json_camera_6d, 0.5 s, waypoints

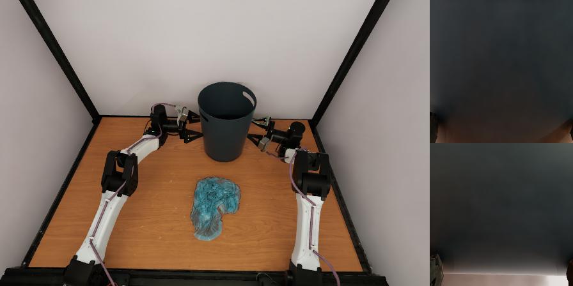R 160 -63 925, -94 -29 16, 8 -66 -74, 90. L -61 -70 923, 100 3 0, -2 75 -66, 90. Camera 811, 1 -63 -78
{"right": {"position": [0.160, -0.063, 0.925], "rotation": [-0.321, 0.690, -0.648, 0.075, -0.664, -0.744], "gripper": 0.090}, "left": {"position": [-0.061, -0.070, 0.923], "rotation": [0.022, -0.663, -0.748, -0.020, 0.748, -0.663], "gripper": 0.090}}

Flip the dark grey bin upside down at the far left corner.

{"right": {"position": [0.153, -0.069, 0.912], "rotation": [-0.306, 0.710, -0.634, 0.072, -0.647, -0.759], "gripper": 0.090}, "left": {"position": [-0.053, -0.072, 0.913], "rotation": [0.009, -0.652, -0.758, -0.042, 0.757, -0.652], "gripper": 0.090}}
